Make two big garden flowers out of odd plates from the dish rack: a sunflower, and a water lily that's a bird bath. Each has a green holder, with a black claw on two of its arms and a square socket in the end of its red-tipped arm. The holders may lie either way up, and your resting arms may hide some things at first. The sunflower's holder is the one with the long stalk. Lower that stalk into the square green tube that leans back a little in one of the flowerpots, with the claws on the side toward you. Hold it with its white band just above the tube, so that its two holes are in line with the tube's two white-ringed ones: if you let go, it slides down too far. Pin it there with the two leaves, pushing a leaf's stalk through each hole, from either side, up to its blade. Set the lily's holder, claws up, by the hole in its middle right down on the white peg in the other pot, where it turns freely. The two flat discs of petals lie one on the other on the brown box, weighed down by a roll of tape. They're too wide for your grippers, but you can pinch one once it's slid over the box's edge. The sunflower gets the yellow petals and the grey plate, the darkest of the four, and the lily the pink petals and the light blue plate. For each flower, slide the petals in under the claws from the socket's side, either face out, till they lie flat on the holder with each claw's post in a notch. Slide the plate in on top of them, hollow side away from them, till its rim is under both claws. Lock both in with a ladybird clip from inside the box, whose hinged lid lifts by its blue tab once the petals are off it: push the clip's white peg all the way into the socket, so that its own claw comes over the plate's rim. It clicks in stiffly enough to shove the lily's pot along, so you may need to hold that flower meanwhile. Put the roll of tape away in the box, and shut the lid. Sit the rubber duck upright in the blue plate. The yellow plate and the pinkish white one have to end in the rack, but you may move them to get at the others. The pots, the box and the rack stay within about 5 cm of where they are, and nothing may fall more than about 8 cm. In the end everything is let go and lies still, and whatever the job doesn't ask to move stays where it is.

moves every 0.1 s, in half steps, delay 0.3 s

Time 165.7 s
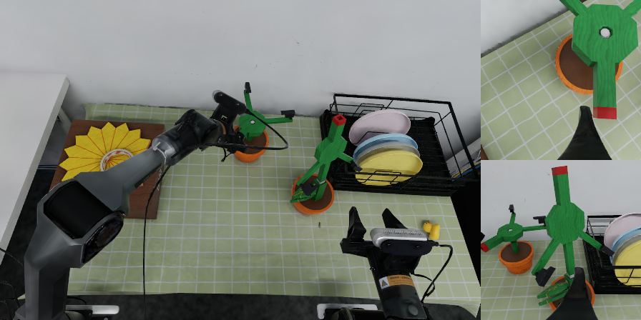C561 R575643304500528596600501499058 L503673360528585544586498449043

L347512469472436505495
L347510467474436505500
L348510465474436505500
L348510463472436505500
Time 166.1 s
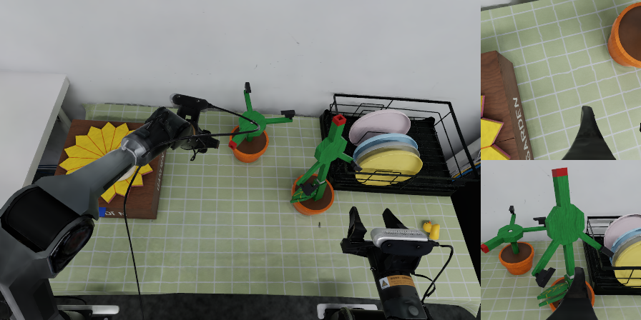C561 R575643304500528596600501499058 L480675356512591539598495482039

L360510464474442503500
L371508465476446504500
L406506471481460503500
L436504475485472502500
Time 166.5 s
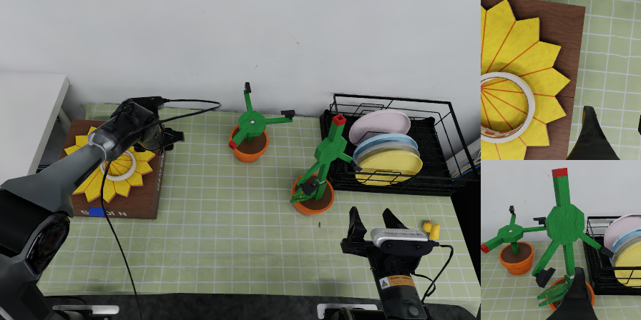C561 R575643304500528596600501499058 L456676353498596528598497518037

L465502482489486501500
L483500485494494500500
L491500487
L495500488
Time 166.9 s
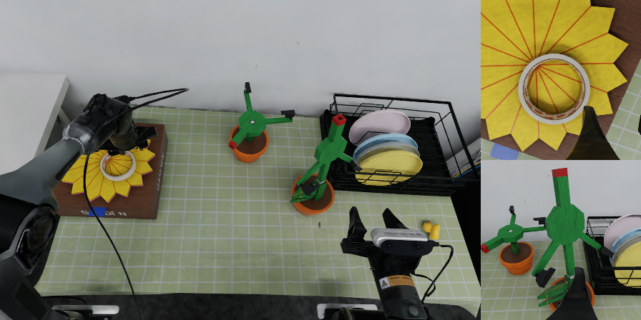C561 R575643304500528596600501499058 L444677350493598521594499535037

L495500488
L495500488
L494500490
L496500493
L497500495
hold
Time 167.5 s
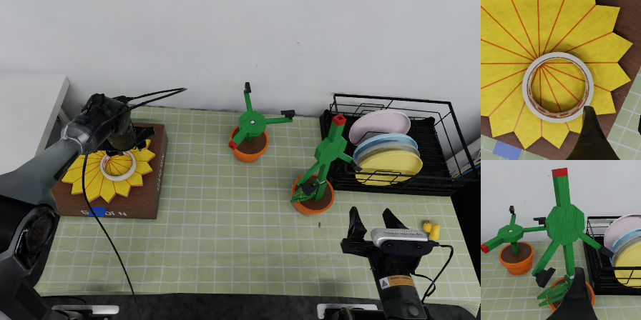C561 R575643304500528596600501499058 L443677350493598520593500536037

hold
hold
hold
L497530505
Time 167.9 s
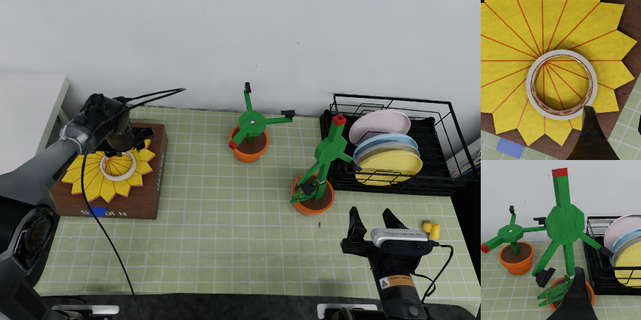C561 R575643304500528596600501499058 L443677349492598520593500536037

L493560511
L494580515
L495586519
L496574522
L496564522
L497546520
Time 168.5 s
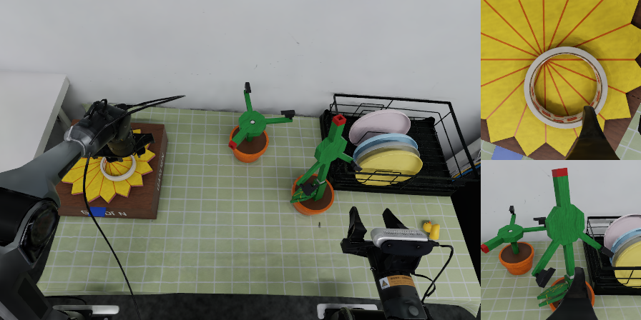C561 R575643304500528596600501499058 L442687349493598517593501536037

L498532516
L497518512
L497512510
L498510508501500502462
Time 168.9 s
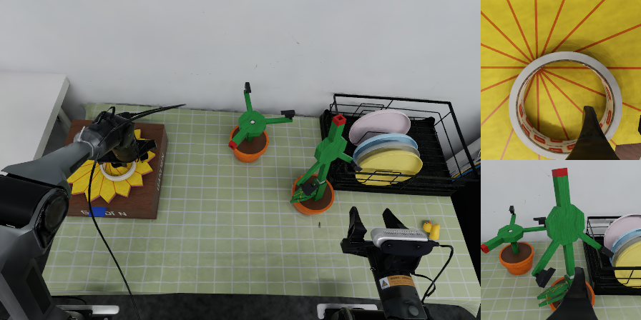C561 R575643304500528596600501499058 L441695351493598517593500537037

L498510508501500502462
L498508508501500502478
L500506508502502501492
L500506508502502501493
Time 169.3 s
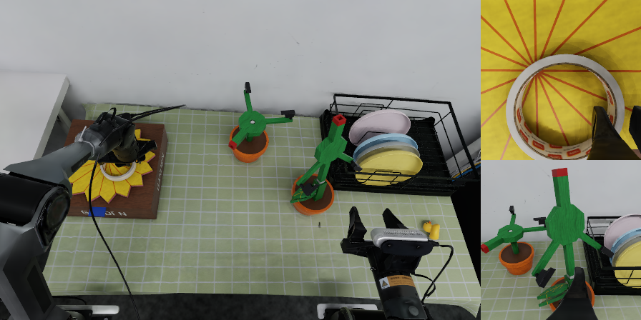C561 R575643304500528596600501499058 L441695351493598518593500537008

L500506506502502501493
L500506506
L500506506
L501506504
L501506504
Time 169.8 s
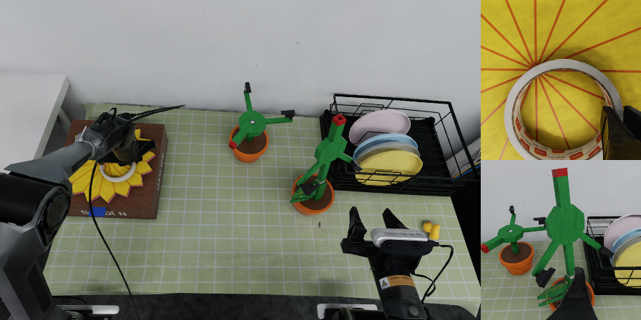C561 R575643304500528596600501499058 L441695351493598518593500537008

L501506504
L501506504
L501506502
L501506502
L515462500500510500493
L530418496498520499493
L564410486498540501493
L593416477496556499493
L621436464497572497493
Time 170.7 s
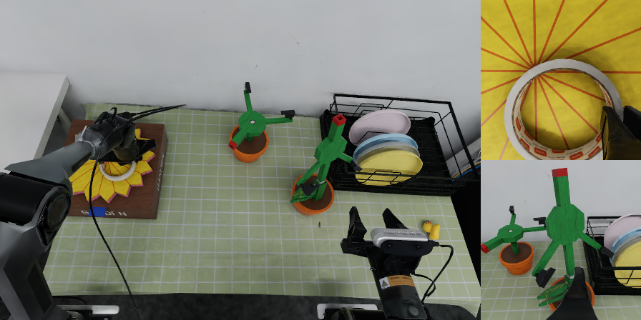C561 R575643304500528596600501499058 L441693353492598519594501534008

L632448457497580497493
L628466454497578497493
L622480456497574497493
L605510462499564496493
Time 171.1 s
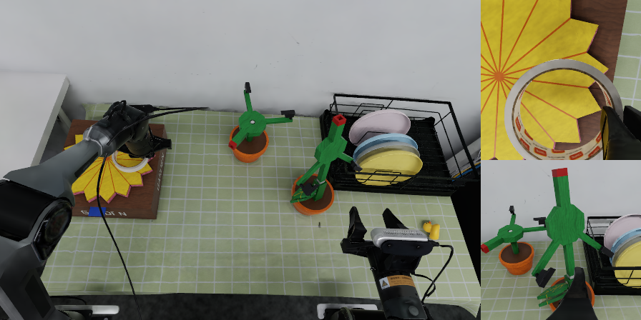C561 R575643304500528596600501499058 L458683349498598519600502498008

L594538467499556496493
L579576476499544496493
L566602476499536498493
L552616475499530498493
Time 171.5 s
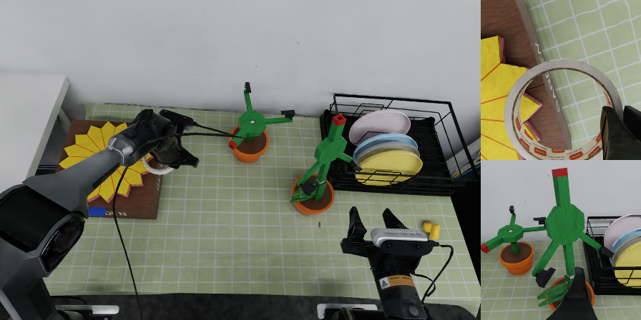C561 R575643304500528596600501499058 L475684344506598518592502460008

L547618473501526496493
L535604476501520496493
L528590481501514496493
L518568488501508496493
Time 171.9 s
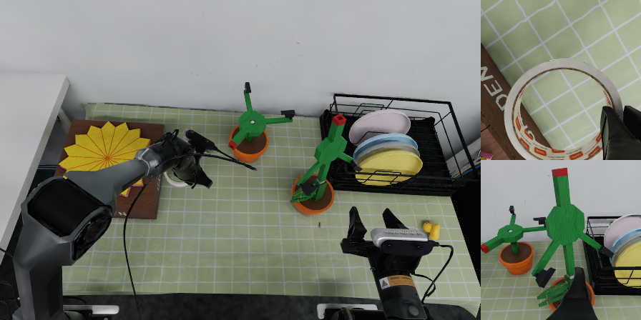C561 R575643304500528596600501499058 L484704341509598515582502443008

L512552493
L510532494
L510518494
L508504494
